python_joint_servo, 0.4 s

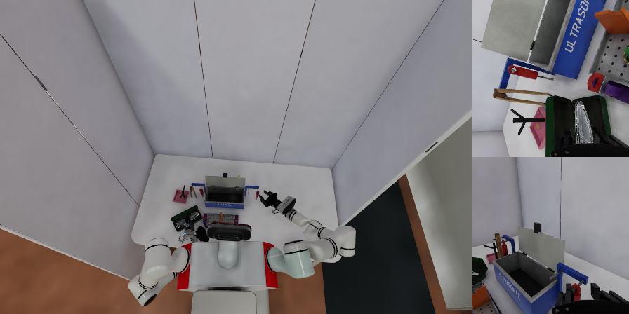R joints 16 72 -155 -76 -140 35 195, 398 -182 155, 69 64 -34, 68 -74 0, 31. L joints 22 -112 146 91 66 -43 -21, 306 220 44, 81 9 -58, -54 -30 -79, 34. Camera -186 -14 1447, 54 -1 -84, 0 -100 1
right.servo_j([0.284, 1.254, -2.711, -1.325, -2.442, 0.616, 3.407])
right.gripper.move(0.031)
left.servo_j([0.383, -1.963, 2.552, 1.593, 1.144, -0.750, -0.368])
left.gripper.move(0.034)

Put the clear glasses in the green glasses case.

right.gripper.move(0.032)
left.servo_j([0.399, -1.962, 2.565, 1.610, 1.151, -0.760, -0.364])
left.gripper.move(0.032)
